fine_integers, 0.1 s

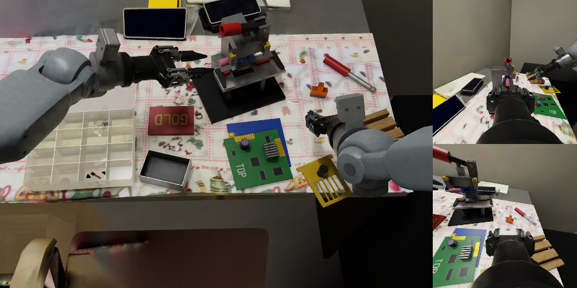R 616 -268 62, 74 -6 -67, 4 -99 12, 60. L 700 -6 148, 29 -90 -33, -95 -31 1, 39. Camera 111 13 876, 47 -3 -88, -7 -100 0
61569,-26798,6237,27761,1282,12373,6004,69981,-592,14787,17250,-12407,12145,3874

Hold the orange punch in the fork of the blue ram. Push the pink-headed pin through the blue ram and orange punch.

62399,-26657,5361,27359,79,13048,5978,69973,-570,14726,17269,-12489,12117,3785
